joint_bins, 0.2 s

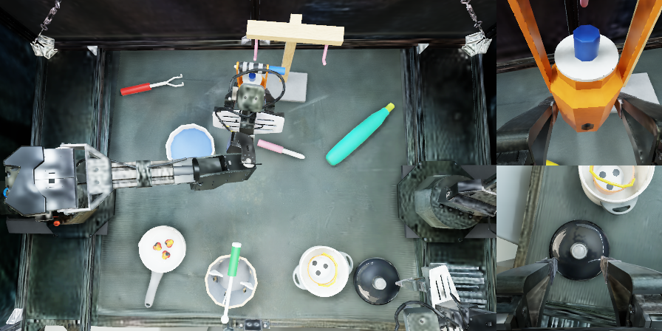R joints 70 -27 47 -24 60 72, -201 -320 134, -7 40 -91, 99 17 0, 44. L joints 8 28 0 -112 -68 71, 252 8 127, 87 -7 -49, -9 -100 -2, 56. Camera -3 -5 843, 11 3 -99, 1 -100 -3

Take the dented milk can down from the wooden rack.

128 128 128 128 128 128 176 128 128 128 128 128 128 57
